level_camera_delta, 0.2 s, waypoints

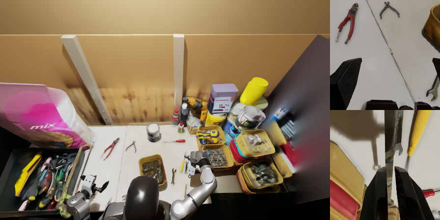R 203 955 353, 5 98 17, -96 0 28, 8. L -345 864 221, 30 59 75, 94 -4 -34, 82. Camera 1051, 2 75 66, 100 -2 0

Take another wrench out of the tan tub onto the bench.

R519531501503508498492 L500500500500500500500
